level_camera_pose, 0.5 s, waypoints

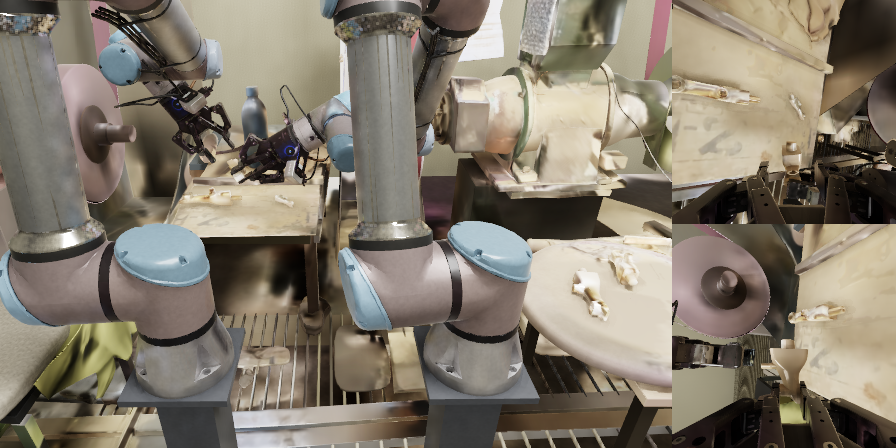R -230 427 1029, -86 51 1, 51 85 9, 23. L -274 384 1064, 54 84 3, 83 -53 15, 52. Camera 565, 0 48 88, 100 1 0
R443607507414551501551585509023 L432596516554584503583447515052

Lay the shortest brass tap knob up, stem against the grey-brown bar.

R443607507414551501551585508000 L439607517553585504583447519053
